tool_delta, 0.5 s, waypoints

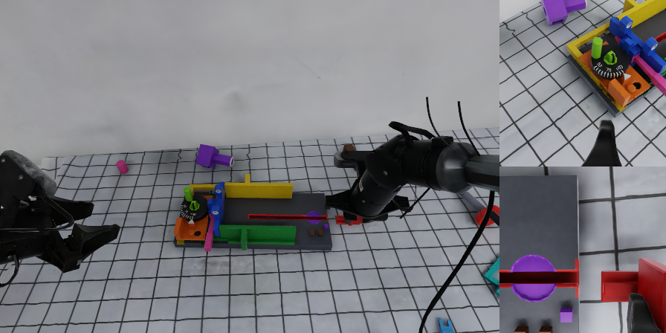R 195 524 354, 2 97 24, 100 0 -5, 26. L -235 370 251, 49 63 60, 78 -1 -63, 59. Camera 577, -3 72 69, 100 4 0

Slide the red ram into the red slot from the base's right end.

R502493510501502499474 L500500500500500500501
